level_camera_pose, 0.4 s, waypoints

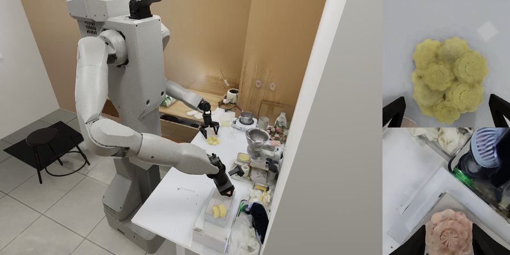R 170 860 733, 40 91 12, 27 0 -96, 47. L 143 991 1347, 23 90 -36, -85 0 -52, 89. Base. Camera 1026, 0 56 83, 100 0 0
R543715433540591512527500404047 L536748587523590464415500448089 B500500500

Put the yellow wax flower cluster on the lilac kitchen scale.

R544715433542590512527500404061 L536749587522591464415500448090
